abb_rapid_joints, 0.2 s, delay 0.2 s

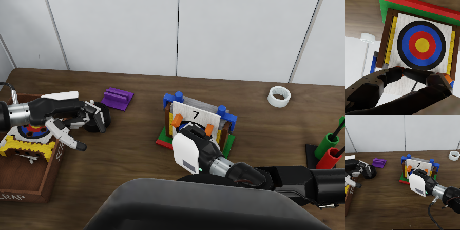R joints -58 -33 82 -31 -99 -4 48, 448 -43 137, 85 -28 -45, 22 96 -17, 1, tips -5 133 175, -4 152 172, -14 122 115, -33 124 111, -52 128 109. L joints -20 49 -9 6 -28 4 -61, 383 214 226, -55 -74 -39, 81 -59 -1, 44, tips 10 110 183, 8 173 178, 17 123 114, 36 124 110, 55 128 108. Camera -3 21 815, 61 2 -79, 4 -100 0
T_ROB_R: MoveAbsJ [-57.8,-33.2,81.6,-31.0,-98.8,-3.6,47.9], vmax, fine, tool0;
T_ROB_R: g_MoveTo 0.9;
T_ROB_R: Set_thumb [-4.8,133.3,175.2];
T_ROB_R: Set_index [-3.9,151.9,172.3];
T_ROB_R: Set_middle [-14.2,122.1,114.8];
T_ROB_R: Set_ring [-33.3,124.1,111.3];
T_ROB_R: Set_little [-52.1,127.7,109.0];
T_ROB_L: MoveAbsJ [-20.2,49.1,-8.9,5.5,-27.6,3.6,-60.8], vmax, fine, tool0;
T_ROB_L: g_MoveTo 44.4;
T_ROB_L: Set_thumb [9.8,109.8,182.8];
T_ROB_L: Set_index [7.8,172.8,177.9];
T_ROB_L: Set_middle [17.1,123.4,114.3];
T_ROB_L: Set_ring [35.6,123.9,110.1];
T_ROB_L: Set_little [54.9,127.7,107.8];

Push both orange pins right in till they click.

T_ROB_R: MoveAbsJ [-56.2,-31.3,82.7,-35.9,-100.9,-3.8,54.7], vmax, fine, tool0;
T_ROB_R: g_MoveTo 42.9;
T_ROB_R: Set_thumb [-5.4,115.2,183.5];
T_ROB_R: Set_index [-4.6,166.6,178.9];
T_ROB_R: Set_middle [-14.1,122.1,114.5];
T_ROB_R: Set_ring [-33.3,124.1,111.2];
T_ROB_L: g_MoveTo 50.3;
T_ROB_L: Set_index [7.7,172.2,177.8];
T_ROB_L: Set_middle [17.1,123.5,114.2];
